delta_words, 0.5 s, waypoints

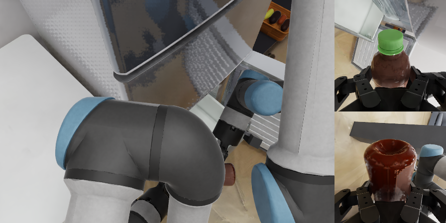R 108 779 207, -42 52 -74, -8 -84 -54, 56. L 39 782 210, 55 45 70, -4 -82 56, 66. Camera 757, 0 89 46, 100 0 0

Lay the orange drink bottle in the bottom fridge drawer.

R near 2 tipaway 0 close 40 L left 40 up 40 near 40 tipaway 0 open 19
